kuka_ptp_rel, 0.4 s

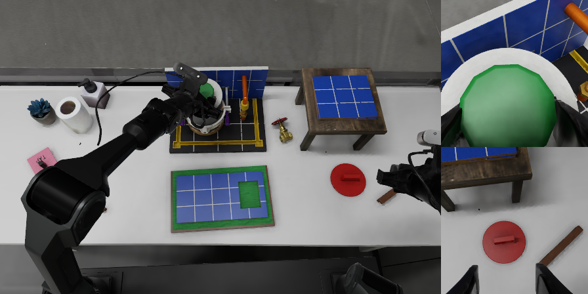R joints -31 47 -54 15 67 -23, 204 -358 282, 59 -10 -80, -16 -99 0, 37. L joints -31 114 -79 4 11 -1, 476 44 152, 67 -33 -66, -49 -87 -7, 58. Camera 3 5 849, 42 -1 -91, -2 -100 0

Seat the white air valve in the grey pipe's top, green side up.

R: GRIP(36.9)
L: PTP_REL {A1 0.02, A2 0.18, A3 0.31, A4 0.08, A5 -0.46, A6 -0.10}
L: GRIP(16.9)
